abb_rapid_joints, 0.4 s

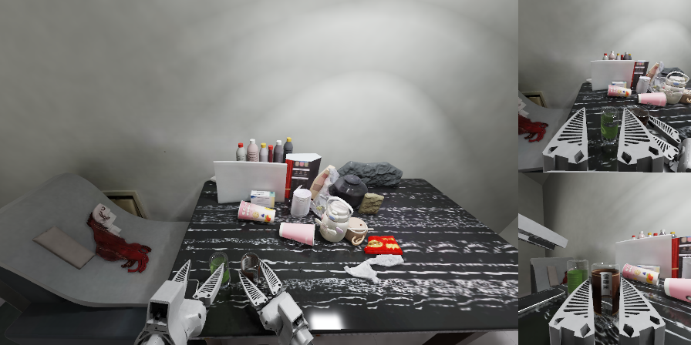R joints -36 -39 -94 -82 14 48 -48, 397 49 77, 82 57 5, 57 -82 0, 63. L joints 123 6 5 -149 3 6 1, 346 173 171, 93 -10 -34, -11 -99 0, 84. Base. Camera 47 26 676, 84 0 -54, 0 -100 0
T_ROB_R: MoveAbsJ [-35.8,-39.5,-93.6,-82.2,13.9,48.5,-47.7], vmax, fine, tool0;
T_ROB_R: g_MoveTo 63.2;
T_ROB_L: MoveAbsJ [122.8,5.6,4.8,-149.0,2.6,6.1,1.2], vmax, fine, tool0;
T_ROB_L: g_MoveTo 83.5;
Set_base [0.0,0.0,0.0];

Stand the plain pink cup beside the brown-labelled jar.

T_ROB_R: MoveAbsJ [-36.0,-39.3,-93.4,-81.6,13.3,48.9,-47.7], vmax, fine, tool0;
T_ROB_R: g_MoveTo 85.1;
T_ROB_L: g_MoveTo 85.1;
Set_base [0.0,-0.1,0.0];
